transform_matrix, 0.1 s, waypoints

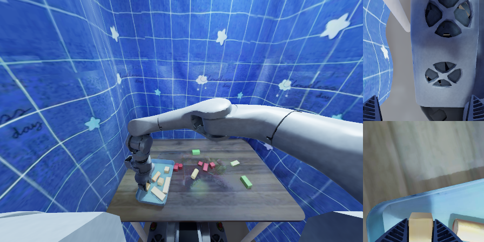R 198 230 47, 3 10 -99, 95 -30 0, 31. L -89 241 -283, 7 2 -100, 1 -100 -2, 119. Base. Camera -121 23 648, 87 1 -49, 0 -100 -1
right matrix: 0.298 0.954 0.029 0.198 0.949 -0.299 0.101 0.230 0.105 -0.003 -0.994 0.047; gripper: 0.031
left matrix: 0.997 0.007 0.072 -0.089 0.005 -1.000 0.021 0.241 0.072 -0.021 -0.997 -0.283; gripper: 0.119
base: 0.000 0.000 0.000

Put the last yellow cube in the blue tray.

right matrix: 0.304 0.952 0.037 0.199 0.946 -0.306 0.107 0.230 0.113 0.002 -0.994 0.034; gripper: 0.018
left matrix: 0.997 0.008 0.072 -0.089 0.006 -1.000 0.023 0.241 0.072 -0.023 -0.997 -0.283
